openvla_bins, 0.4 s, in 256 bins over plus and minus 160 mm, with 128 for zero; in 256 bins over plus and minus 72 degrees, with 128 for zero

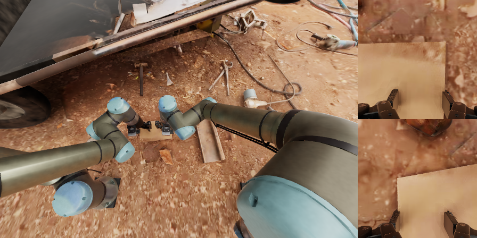R -75 67 781, -10 43 90, -99 -8 -7, 61. L -222 72 783, 11 42 90, -99 13 6, 61. Camera 759, -2 -43 -90

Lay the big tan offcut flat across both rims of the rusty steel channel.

140 128 125 128 128 128 175 140 128 124 128 128 126 176
